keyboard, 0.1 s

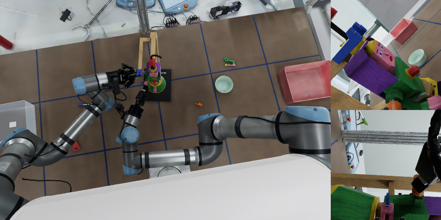R -116 1066 316, 36 4 93, 0 -100 4, 30. L -147 1012 383, 88 35 33, -2 72 -70, 20. Camera 1347, -1 98 18, 100 1 0

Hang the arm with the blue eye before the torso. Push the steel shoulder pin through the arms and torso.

L> d1 x20
